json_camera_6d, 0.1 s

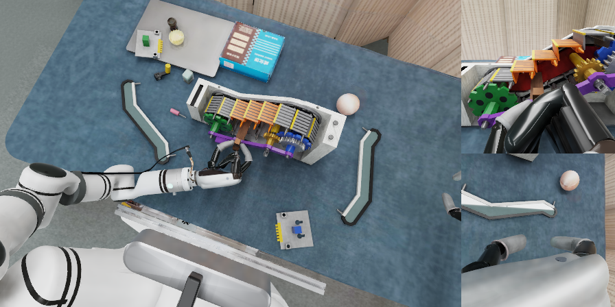R 447 69 535, -24 -32 92, 31 -92 -25, 30, tips 3 97 123, -7 125 146, -14 81 85, -30 80 74, -46 82 66. L 17 -24 674, 40 -83 40, 92 39 -11, 15, tips 7 99 117, 27 114 142, 22 86 74, 40 82 70, 57 84 62. Camera 751, 1 -25 -97
{"right": {"position": [0.447, 0.069, 0.535], "rotation": [-0.922, -0.224, -0.316, 0.308, -0.919, -0.246], "gripper": 0.030, "thumb": [0.003, 0.097, 0.123], "index": [-0.007, 0.125, 0.146], "middle": [-0.014, 0.081, 0.085], "ring": [-0.030, 0.080, 0.074], "little": [-0.046, 0.082, 0.066]}, "left": {"position": [0.017, -0.024, 0.674], "rotation": [0.062, -0.406, -0.912, 0.915, 0.387, -0.110], "gripper": 0.015, "thumb": [0.007, 0.099, 0.117], "index": [0.027, 0.114, 0.142], "middle": [0.022, 0.086, 0.074], "ring": [0.040, 0.082, 0.070], "little": [0.057, 0.084, 0.062]}}

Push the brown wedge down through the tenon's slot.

{"right": {"position": [0.447, 0.069, 0.535], "rotation": [-0.922, -0.223, -0.316, 0.307, -0.919, -0.247], "gripper": 0.034, "thumb": [0.003, 0.097, 0.123], "index": [-0.008, 0.125, 0.146], "middle": [-0.014, 0.081, 0.085], "ring": [-0.030, 0.080, 0.074], "little": [-0.046, 0.082, 0.067]}, "left": {"position": [0.017, -0.024, 0.673], "rotation": [0.056, -0.407, -0.912, 0.915, 0.386, -0.116], "gripper": 0.022, "thumb": [0.007, 0.099, 0.116], "index": [0.027, 0.114, 0.142], "middle": [0.022, 0.086, 0.074], "ring": [0.040, 0.082, 0.070], "little": [0.057, 0.084, 0.062]}}
